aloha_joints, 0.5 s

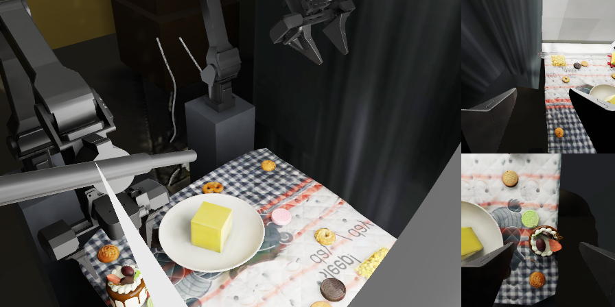R joints -1 102 77 -47 0 -1, 393 -254 101, 30 0 -95, 0 -100 0, 86. L joints -1 71 73 -44 1 -1, 356 243 277, 74 -2 -67, -1 -100 2, 70. Camera 847 -410 637, -62 51 -60, 64 77 0
[-0.009, 1.243, 1.277, -0.768, 0.015, -0.017, 0.81, -0.011, 1.772, 1.338, -0.828, -0.001, -0.013, 1.00]

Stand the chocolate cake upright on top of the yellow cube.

[-0.009, 1.243, 1.277, -0.768, 0.015, -0.017, 0.82, -0.016, 1.798, 1.268, -0.733, -0.006, -0.021, 1.00]
